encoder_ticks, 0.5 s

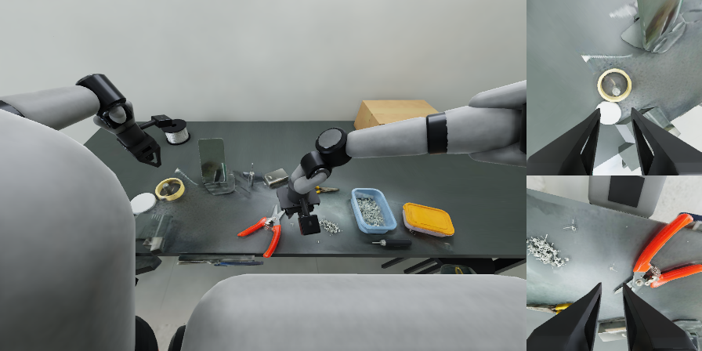R joints -72 31 -90 -98 -40 -32 -55, 387 -25 60, 0 1 -100, -18 98 1, 28. L joints -57 64 -52 -86 24 52 -55, 520 400 154, 14 -11 -98, -64 -77 0, 41. Torso joints 567. Base. Camera 65 59 561, 69 1 -72, 0 -100 -1
1231,2405,1026,935,1594,1684,1420,28,1400,2780,1458,1073,2321,2640,1418,41,567,0,0,2048

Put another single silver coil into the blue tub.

1253,2390,1026,954,1574,1688,1422,29,1400,2780,1458,1073,2321,2640,1418,43,567,0,0,2048
